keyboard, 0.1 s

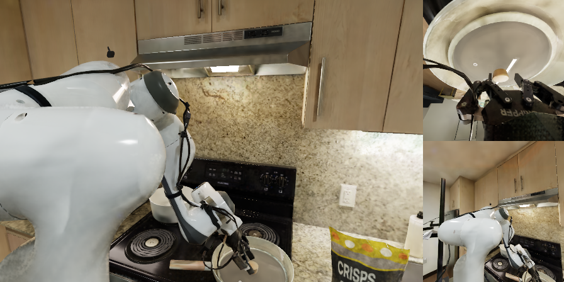R 146 604 675, 56 82 -13, 22 0 98, 66. Camera 640, 0 21 98, 100 0 0

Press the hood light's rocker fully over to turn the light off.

> x1
